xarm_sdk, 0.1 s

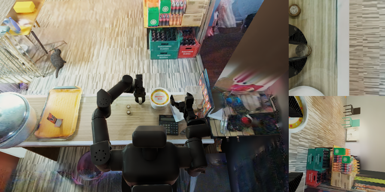R 474 -236 207, 95 13 -28, 13 -99 0, 105. L 521 47 41, 0 0 -100, -1 -100 0, 25. Camera -173 21 1274, 51 -1 -86, -4 -100 -2
right.set_servo_cartesian([474.5, -235.7, 207.5, 179.9, -73.5, 7.6])
right.set_gripper_position(850)
left.set_servo_cartesian([520.7, 47.0, 40.5, 179.8, -0.1, -0.3])
left.set_gripper_position(203)

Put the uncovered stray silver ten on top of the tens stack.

left.set_servo_cartesian([520.7, 48.1, 40.1, 179.9, 0.1, -0.4])
left.set_gripper_position(103)
